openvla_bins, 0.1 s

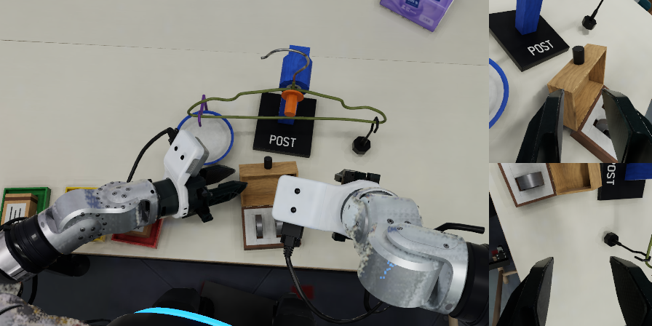R 121 45 560, -1 -5 100, 16 -99 -5, 44. L -15 24 651, 82 -20 54, 55 55 -63, 30. Camera 712, 0 -35 -94

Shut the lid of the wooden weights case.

133 128 129 135 127 130 138 131 126 129 126 131 131 92
